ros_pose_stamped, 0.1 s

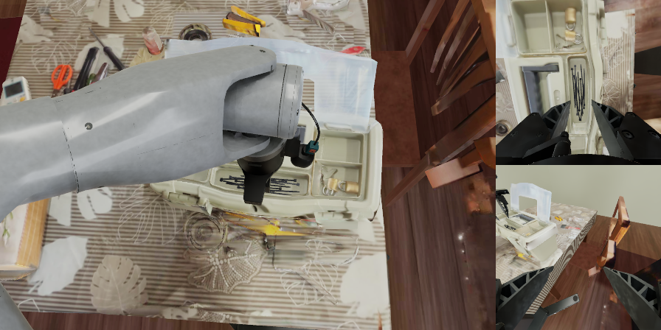R 256 -395 266, 77 31 -56, 39 -92 3, 78. L 369 39 214, 0 0 -100, -99 13 0, 34. Camera 161 10 859, 33 7 -94, 2 -100 -6
right_pose: {position: {x: 0.2562, y: -0.3950, z: 0.2663}, orientation: {x: -0.864, y: -0.182, z: -0.462, w: 0.083}}
right_gripper: {position: 0.0784}
left_pose: {position: {x: 0.3686, y: 0.0392, z: 0.2141}, orientation: {x: -0.659, y: 0.752, z: 0.003, w: 0.000}}
left_gripper: {position: 0.0342}

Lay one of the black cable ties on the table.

left_pose: {position: {x: 0.3669, y: 0.0254, z: 0.2078}, orientation: {x: -0.665, y: 0.747, z: 0.006, w: -0.003}}
left_gripper: {position: 0.0083}
